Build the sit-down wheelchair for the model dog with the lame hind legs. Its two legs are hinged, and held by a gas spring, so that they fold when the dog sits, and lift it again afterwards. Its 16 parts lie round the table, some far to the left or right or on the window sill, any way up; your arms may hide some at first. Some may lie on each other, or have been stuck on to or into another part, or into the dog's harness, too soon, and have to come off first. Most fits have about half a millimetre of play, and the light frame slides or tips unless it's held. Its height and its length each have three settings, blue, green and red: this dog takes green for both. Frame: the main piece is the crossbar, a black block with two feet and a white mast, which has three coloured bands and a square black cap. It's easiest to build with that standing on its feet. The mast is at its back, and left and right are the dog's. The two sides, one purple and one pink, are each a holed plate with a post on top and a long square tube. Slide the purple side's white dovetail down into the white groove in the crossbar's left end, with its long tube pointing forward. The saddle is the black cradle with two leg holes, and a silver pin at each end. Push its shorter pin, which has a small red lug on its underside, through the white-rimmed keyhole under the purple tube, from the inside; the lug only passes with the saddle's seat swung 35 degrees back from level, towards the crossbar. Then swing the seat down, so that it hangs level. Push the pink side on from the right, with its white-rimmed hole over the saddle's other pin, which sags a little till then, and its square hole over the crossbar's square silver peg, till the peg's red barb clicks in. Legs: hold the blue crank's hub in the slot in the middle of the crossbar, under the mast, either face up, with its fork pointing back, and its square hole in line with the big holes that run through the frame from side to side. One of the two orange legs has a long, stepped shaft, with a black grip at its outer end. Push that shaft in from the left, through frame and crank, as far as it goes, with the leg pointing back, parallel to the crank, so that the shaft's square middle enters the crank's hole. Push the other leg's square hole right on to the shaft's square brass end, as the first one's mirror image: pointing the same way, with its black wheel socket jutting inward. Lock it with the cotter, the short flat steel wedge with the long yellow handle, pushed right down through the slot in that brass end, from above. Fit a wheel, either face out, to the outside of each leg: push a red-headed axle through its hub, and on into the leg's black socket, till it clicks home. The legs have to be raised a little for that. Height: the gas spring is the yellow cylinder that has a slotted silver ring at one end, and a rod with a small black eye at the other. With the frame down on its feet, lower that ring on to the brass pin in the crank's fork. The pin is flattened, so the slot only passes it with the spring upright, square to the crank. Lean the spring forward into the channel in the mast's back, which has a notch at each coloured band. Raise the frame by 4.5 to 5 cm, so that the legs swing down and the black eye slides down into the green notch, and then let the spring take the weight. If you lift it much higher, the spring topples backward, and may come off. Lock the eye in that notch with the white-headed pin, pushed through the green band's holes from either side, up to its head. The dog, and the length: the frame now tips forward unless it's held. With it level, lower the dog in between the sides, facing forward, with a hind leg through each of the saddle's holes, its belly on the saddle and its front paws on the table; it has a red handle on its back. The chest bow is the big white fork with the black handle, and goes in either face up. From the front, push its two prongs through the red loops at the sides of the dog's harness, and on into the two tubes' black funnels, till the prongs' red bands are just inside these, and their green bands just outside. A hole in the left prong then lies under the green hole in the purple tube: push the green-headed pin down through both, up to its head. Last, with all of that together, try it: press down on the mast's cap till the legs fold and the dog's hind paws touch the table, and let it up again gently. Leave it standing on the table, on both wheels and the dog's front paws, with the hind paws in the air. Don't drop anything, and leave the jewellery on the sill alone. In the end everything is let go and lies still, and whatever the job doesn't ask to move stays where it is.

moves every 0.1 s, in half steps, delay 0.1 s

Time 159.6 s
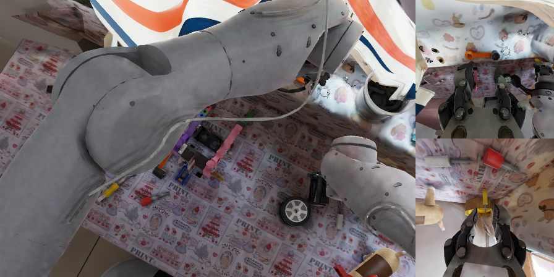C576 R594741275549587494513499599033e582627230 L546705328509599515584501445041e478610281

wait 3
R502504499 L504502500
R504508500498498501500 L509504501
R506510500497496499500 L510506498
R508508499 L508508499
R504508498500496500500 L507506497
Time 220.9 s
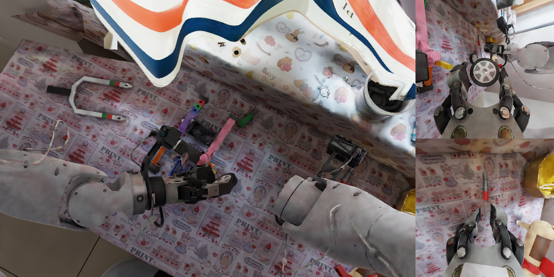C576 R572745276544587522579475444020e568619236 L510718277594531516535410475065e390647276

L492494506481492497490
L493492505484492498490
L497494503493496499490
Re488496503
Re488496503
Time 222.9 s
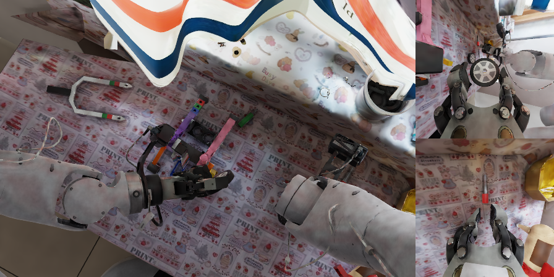C576 R573747277543587523580475445020e566620237 L509716278593532517534407486065e389646275

R504516498
R503512497
R504512498
R504514498
R504514498
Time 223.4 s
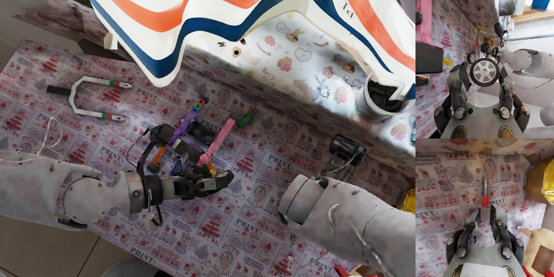C576 R574750278543587523580475446020e566622237 L509716278593532517534407486065e389646275

R504516498
R504516500
R502514499
R502514499
R504514498
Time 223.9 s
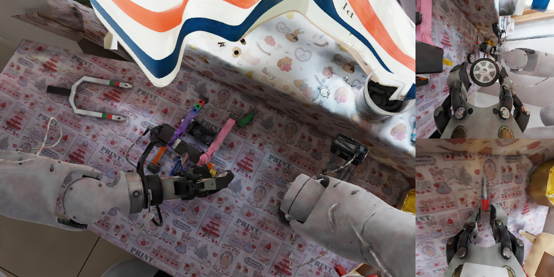C576 R576753279543587523580475446020e566625237 L509716278593532517534407486065e389646275

R504514498
R501508497499500498479
R498504496499500498479
R497504497498500501486
R498504496498500501486
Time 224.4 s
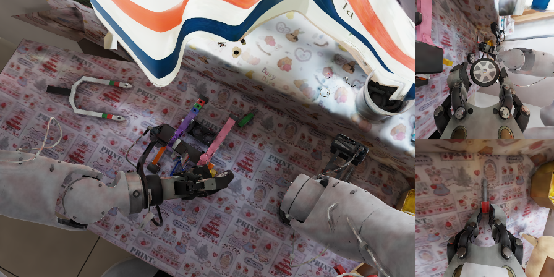C576 R576754279544587522580474446015e566626237 L509716278593532517534407486065e389646275

R498504496500500500486
R498504496
R498504494
R498504494
R498504494
R498504494
R498504494
R498502496
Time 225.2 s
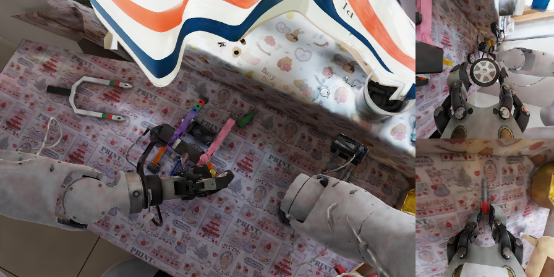C576 R576754279544587523580474446015e566626237 L509716278593532517534407486065e389646275

R498502496
R498502496
R498502496
R498502496
R498502496
R498502496
R498502496
R498502496
R498502496
R498502496
R498502496
R498502496
R498502496
R498502496
R498502496
R498502496
R494474496499498503490
R490446496
R470442501502490506490
R449456497502482510490
R448470489498482512490
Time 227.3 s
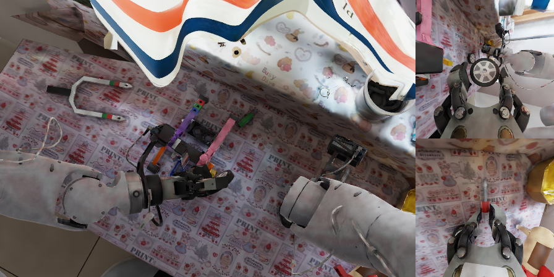C576 R571747276539589523584476451015e567618236 L509716278593532517534407486065e389646275

R450472490505478511490
R449472491510470513490e520468485
R451472486512468514490e524470484
R457472490514470514490
R461474490514468512490
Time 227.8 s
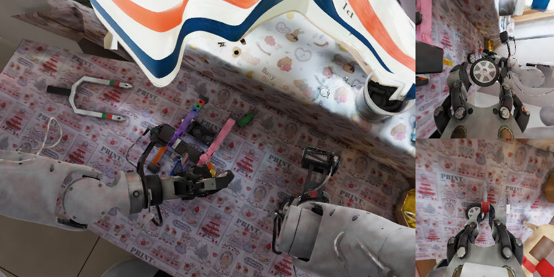C576 R555741272517591537596492475015e570610233 L509716278593532517534407486065e389646275

R463474489516468513490
R465474489516468513490
R464476487514468512490
R463474489515468511490
R463474489516468513490
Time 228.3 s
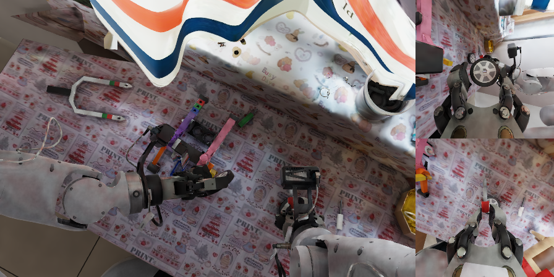C576 R544736268495587549600504503015e572605231 L509716278593532517534407486065e389646275

R462476487514468514490
R465476489514470512490
R464476491516470513490
R463476489516468513490
R462478487514468514490
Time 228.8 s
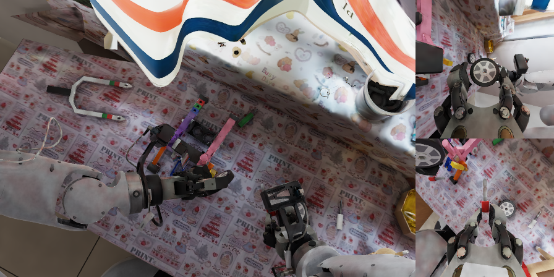C576 R532730264468578554593515533015e572604230 L509716278593532517534407486065e389646275

R463478489514470512490
R481486497509482507490
R481490497509484505490
R477486497509482507490
R477486497509482507490
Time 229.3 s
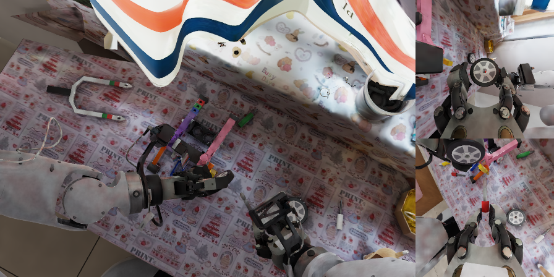C576 R524726260450570551582519554015e572604230 L509716278593532517534407486065e389646275

R487490501509488505490
R490494508503494503490
R490494513
R489490515504498500490
R490488517505496502490
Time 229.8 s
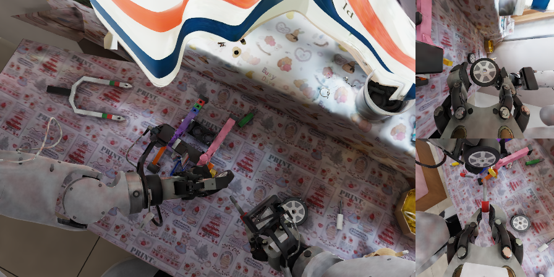C576 R520725260444567549577520561015e571604231 L509716278593532517534407486065e389646275

R490490517505496502490
R491490519
R495492513
R498492512
R499494509
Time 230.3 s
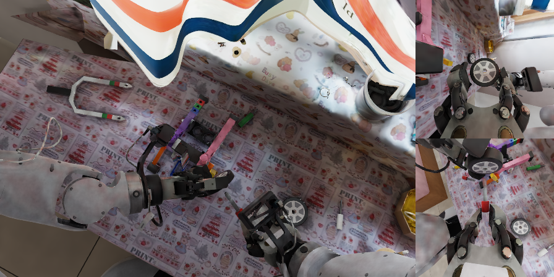C576 R518724261442565549576520562015e570604231 L509716278593532517534407486065e389646275

R499494509
R501496508
R501496508
R501496508
R500496506
R500496506
R500496504
R500496504
R500496506
R500496506
R500496504
R500496504
R500496504
R500496504
R500496504
R500498504
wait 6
R497498503496500495490
R494496507492500490490
R494492507495498493490
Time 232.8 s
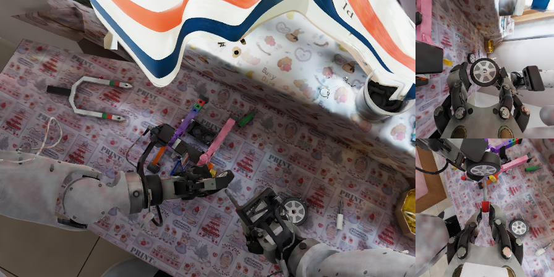C576 R518723263445568548576519562015e569603231 L509716278593532517534407486065e389646275

R493494505
R493498505
R494498507
R495496509
R497496508
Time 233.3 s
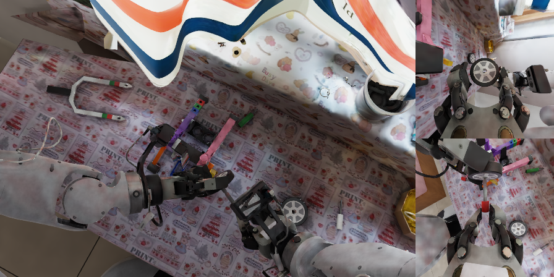C576 R516722265445569547576519562015e567600231 L509716278593532517534407486065e389646275

R495496509
R493496509
R491496510
R494498507e509502496
R496498506e509502496
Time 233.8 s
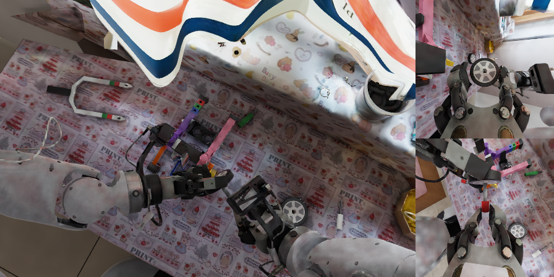C576 R515721267445569547576518563015e566600230 L508717279593532518534407486065e389646275

R492496508
R492496508
R493496509
R493496509
R493496509
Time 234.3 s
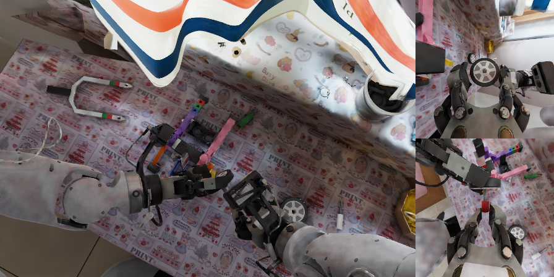C576 R514720268445569547576518562015e567600230 L508717279593532518534407486065e389646275

R500500500
R500500500
hold
hold
hold
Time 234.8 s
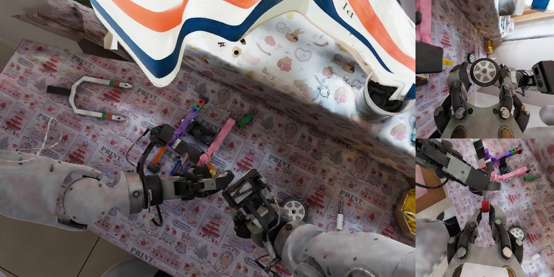C576 R513720269445569547576518563015e567600230 L509716278593531517534407486064e389646275

L500500500500500500514
L500500500500500500514
L500500500500500500512
hold
L477490497
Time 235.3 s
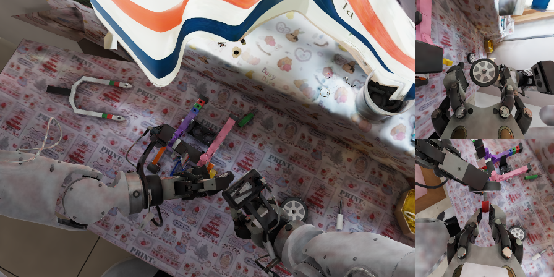C576 R513720269445569547576518562015e567600230 L509716278593532517534407486077e388645274

L451480492
L437494500496494502500
L438508506494488500500
R498520494497494493490 L443528519491478499500
R496540491493486488490 L448544530489472500500
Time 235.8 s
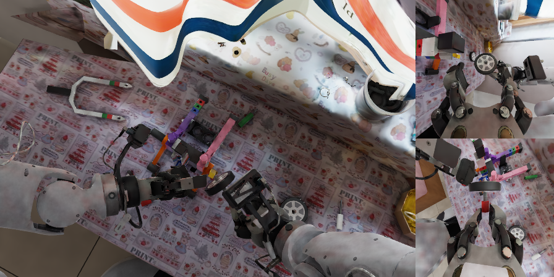C576 R513721269445570546576518563015e566600231 L497714279593530522533406490077e382640271

R492540490494484490490e493522514 L457546526492478501500
R492540492495486489490e498526512 L459544526491478499500
R490544491495486489490 L455548532488474498500
R489538494495486489490 L459546526490476502500
R490540491495484489490 L459546528492476501500
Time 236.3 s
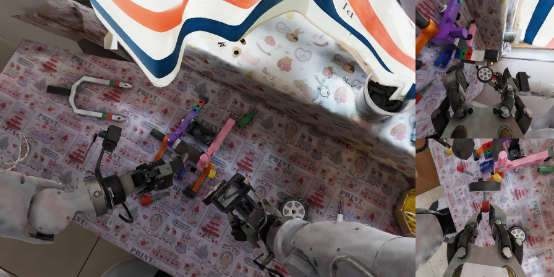C576 R512732266448578536569514571015e564606234 L486724287586531540532405506077e383644270

R492544490495482487490e500532511 L457546531490474498500
R494540490494486490490e511532506 L459546526489478500500
R489536494494488492490 L459544528490478502489
R491540493495486489490 L457542533490476502489
R490538491496486491490e499534507 L461538531490478502493
